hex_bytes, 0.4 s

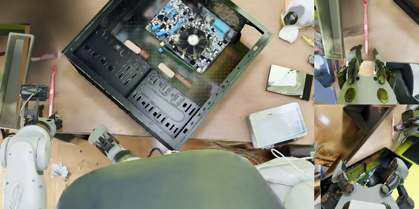R -131 1024 82, -41 78 47, -63 -62 47, 121. L -315 1062 164, -7 86 50, 100 9 -1, 28. Camera 1103, 0 98 18, 100 0 0

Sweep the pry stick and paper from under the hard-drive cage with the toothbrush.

83A7868CD7E67BA730000800800800800800800C47
